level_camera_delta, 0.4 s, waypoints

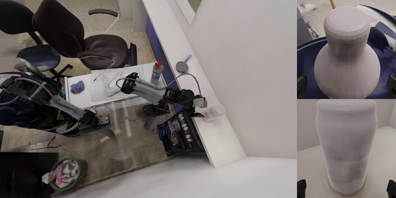R 422 666 233, 95 21 -24, -25 0 -97, 88. L -789 788 360, -84 46 30, 33 -1 94, 89. Camera 899, 11 91 39, 99 -12 0

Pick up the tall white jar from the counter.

R531518492496500485501 L541449486501500502501
